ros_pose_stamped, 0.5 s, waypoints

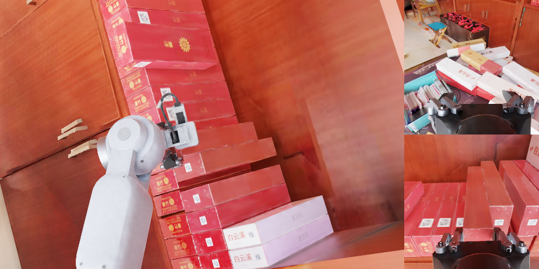R 428 -777 409, 31 -80 -51, -93 -36 0, 47. L 299 323 378, 78 -23 -58, -27 -96 1, 90. Camera 18 -19 1227, 36 -66 -65, -2 -71 71
right_pose: {position: {x: 0.4278, y: -0.7769, z: 0.4088}, orientation: {x: 0.717, y: -0.491, z: 0.409, w: 0.278}}
right_gripper: {position: 0.0466}
left_pose: {position: {x: 0.2991, y: 0.3231, z: 0.3778}, orientation: {x: 0.881, y: -0.118, z: 0.453, w: 0.069}}
left_gripper: {position: 0.0898}

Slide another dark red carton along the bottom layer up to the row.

right_pose: {position: {x: 0.4199, y: -0.7822, z: 0.4124}, orientation: {x: 0.715, y: -0.491, z: 0.412, w: 0.281}}
right_gripper: {position: 0.0015}
